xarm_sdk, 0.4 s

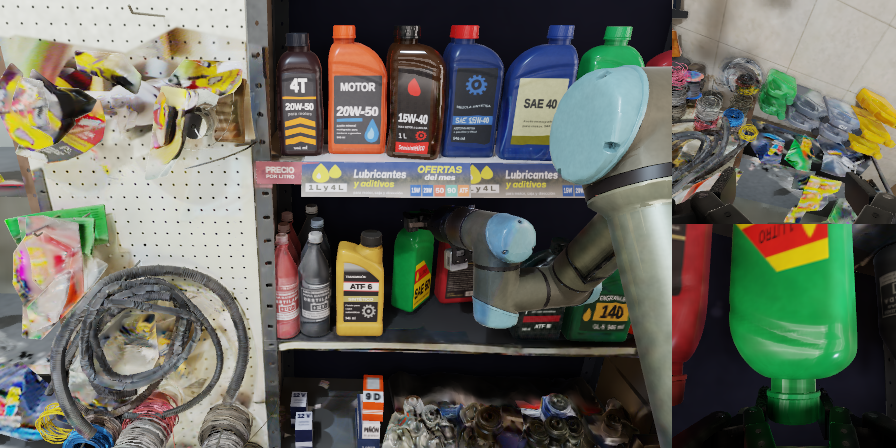R 756 -404 228, 97 5 -22, -5 100 0, 40. L 375 536 426, 48 -1 -88, 1 100 -1, 88. Camera -100 78 614, 87 -30 -39, -33 -95 0
right.set_servo_cartesian([755.8, -404.0, 227.7, 179.1, 77.1, -177.8])
right.set_gripper_position(393)
left.set_servo_cartesian([374.9, 535.5, 426.2, -179.4, 28.6, 180.0])
left.set_gripper_position(850)

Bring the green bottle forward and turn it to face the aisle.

right.set_servo_cartesian([725.7, -398.4, 228.4, 180.5, 76.4, -192.5])
right.set_gripper_position(5)
